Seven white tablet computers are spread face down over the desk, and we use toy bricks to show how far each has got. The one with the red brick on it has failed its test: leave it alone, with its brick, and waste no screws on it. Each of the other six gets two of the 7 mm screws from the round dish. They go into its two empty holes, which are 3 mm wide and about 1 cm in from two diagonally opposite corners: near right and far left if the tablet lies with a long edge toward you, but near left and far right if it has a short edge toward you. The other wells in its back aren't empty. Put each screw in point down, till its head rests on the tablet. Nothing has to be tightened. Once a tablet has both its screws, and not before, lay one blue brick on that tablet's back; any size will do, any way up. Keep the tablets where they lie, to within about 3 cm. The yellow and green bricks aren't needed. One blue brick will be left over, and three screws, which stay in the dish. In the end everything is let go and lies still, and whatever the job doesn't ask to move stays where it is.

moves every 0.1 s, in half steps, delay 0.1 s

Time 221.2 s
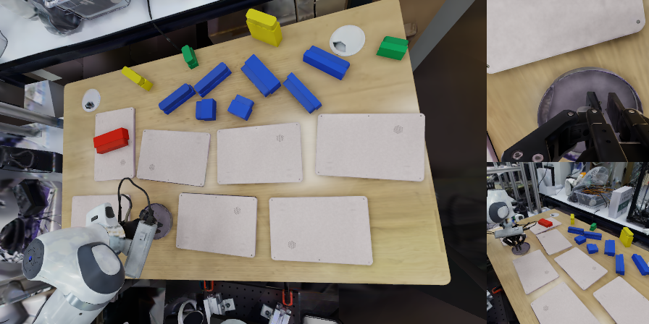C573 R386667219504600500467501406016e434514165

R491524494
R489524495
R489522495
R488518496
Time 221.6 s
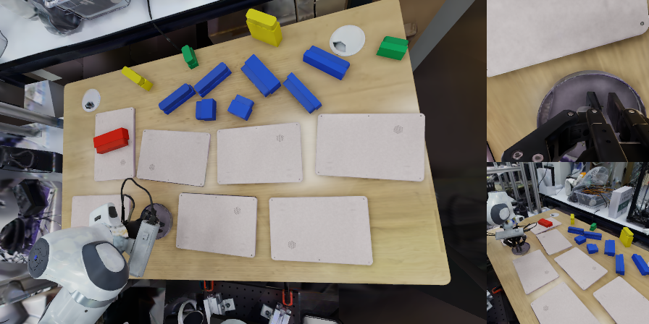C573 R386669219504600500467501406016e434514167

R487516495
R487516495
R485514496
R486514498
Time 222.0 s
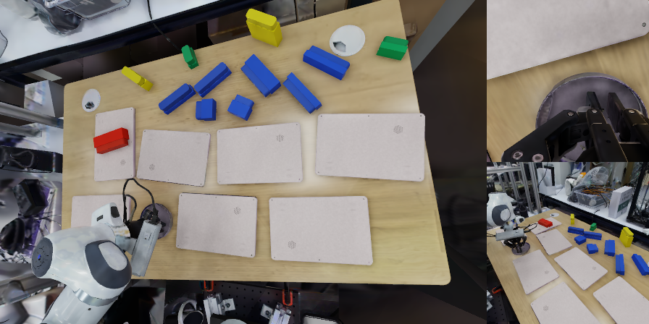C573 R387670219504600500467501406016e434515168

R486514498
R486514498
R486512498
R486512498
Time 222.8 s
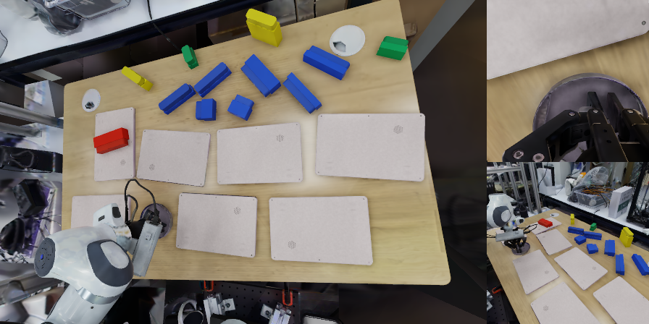C573 R386672218503600499466501406009e434515170

R494506502
R494504502
R494504502
R494504502
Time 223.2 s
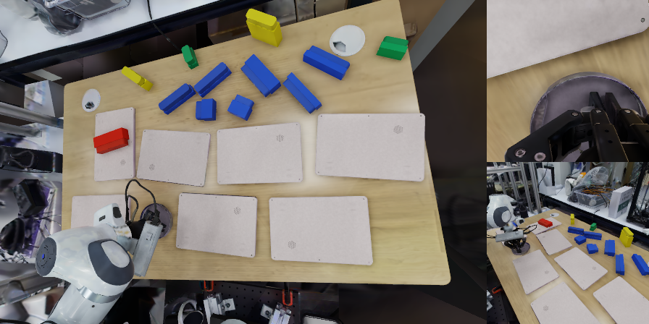C573 R386672218503600499465500406010e433516170

R494504502
R496504501
R497504500
R497504500
R497504500
R497504500
R497504500
R497504500
R497504500
R497504500
R497504500
R497504500497500500490
R497504500497500500490
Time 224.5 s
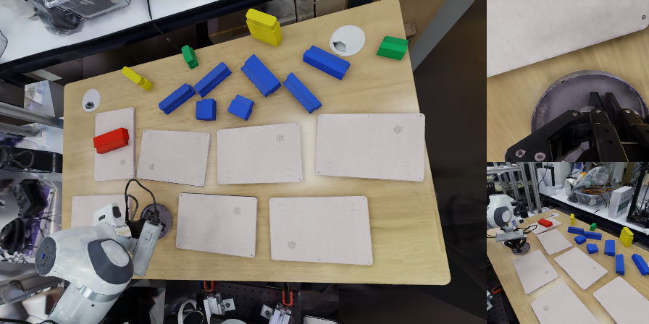C573 R385672219503600499465500406007e433516171

R499502498497500500493
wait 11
R503492500
R503482500
R500464500497506502498
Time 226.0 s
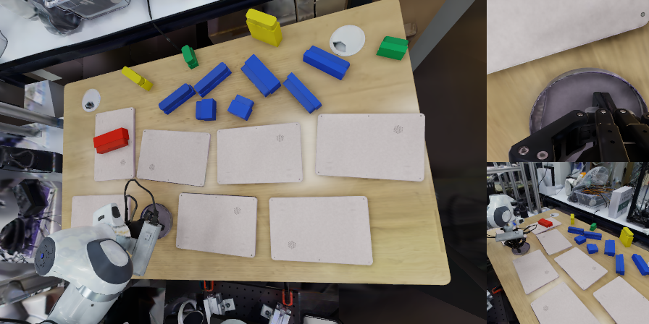C573 R384672219503600499464500407002e433516170

R499446498493512505498
R490428500489524508498
R482412503488534511498
R458410510482548515498
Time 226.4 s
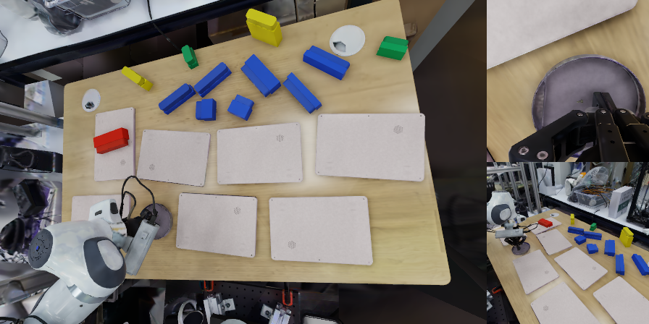C573 R380666220497600494452493412002e434515168

R438412512475556517498
R414424517468564520498
R396436522463568521498
R380450524458570520498
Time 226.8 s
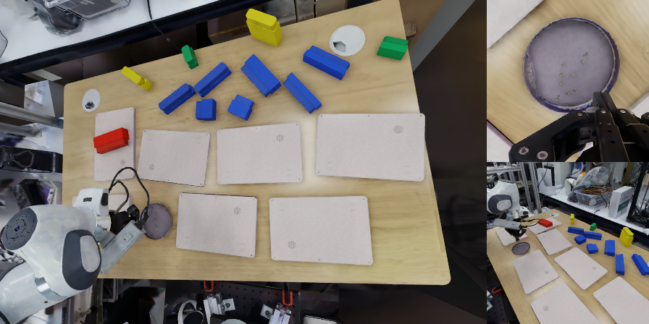C573 R368655225482597484426476437002e434515167

R366464526452570519498
R356474528447570518498
R351480532444568518498
R345484533441566517498
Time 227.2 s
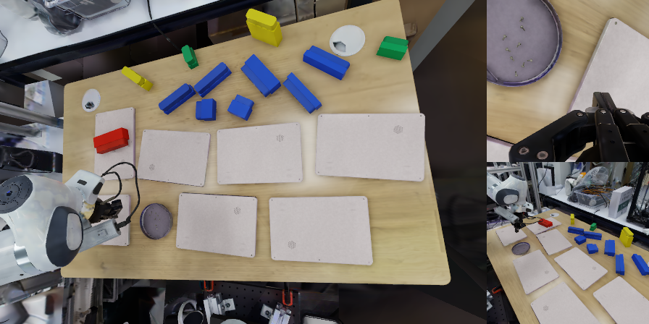C573 R349651231466590473412460475002e431520178

R342484533440562515498
R343486535436560513498
R343486537434558510498
R347488540431556510498
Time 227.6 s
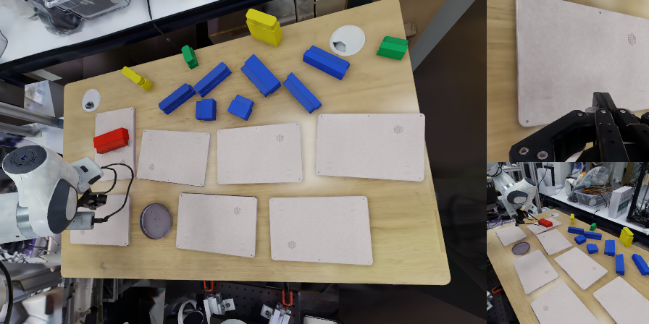C573 R329652237452579462412455517002e427532192

R348490541430554508498
R354494539426550506498
R358496539425548504498
R373498536427542505498
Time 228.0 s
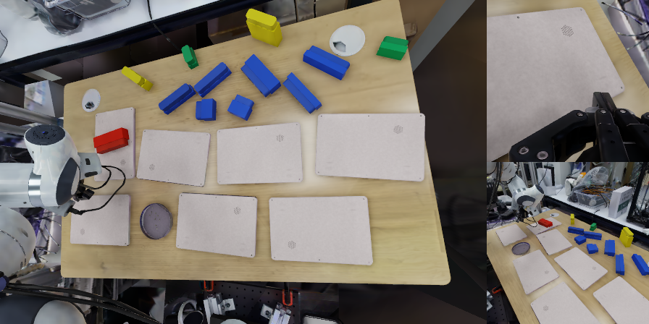C573 R311655243440564452422468554002e421547203

R388500532432538504498
R411498523442530504498
R429496518450522506498
R448490512463514507498
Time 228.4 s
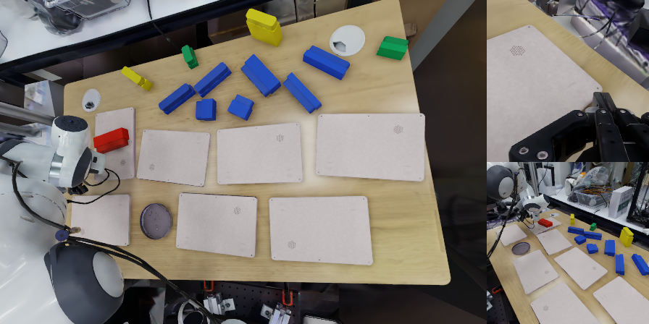C573 R301660246433553447432485572002e417561209

R460484509471510508498
R466478504480506507498
R473472500486504508498
R475466496490500507498
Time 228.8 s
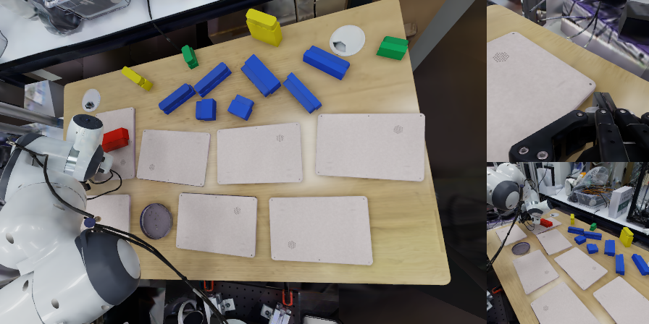C573 R299665248430547446436493576002e416569211

R477464495491500509498
R479460495493498507498
R481458494493498507498
R484458494495498506498
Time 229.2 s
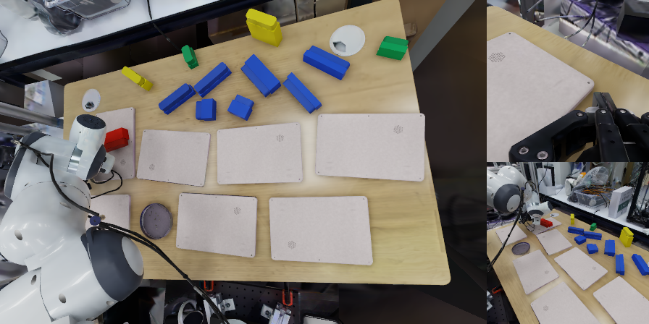C573 R298666248430546445436494576002e415571212

R484458494496498508498
R484458492496498508498
R487462495497500507498
R492474496
